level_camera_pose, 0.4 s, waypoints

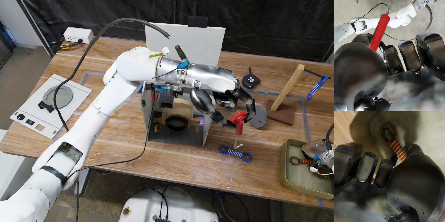R 547 870 331, 17 99 -1, -9 0 -100, 25, tips 5 -140 242, 5 -172 242, 13 -140 144, 30 -147 140, 45 -146 123. L 160 455 262, 47 53 -71, 88 -29 37, 16, tips -37 146 236, -38 171 235, -17 145 148, 0 152 138, 18 158 127. Camera 887, 0 84 54, 100 0 0
R637718333517599499491500400025t500500500i500500500m500500500r500500500l500500500 L540614315547553429588471537016t500500500i500500500m500500500r500500500l500500500

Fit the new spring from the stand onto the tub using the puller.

R637708333511599503489504401028 L540614315547553429588471537000
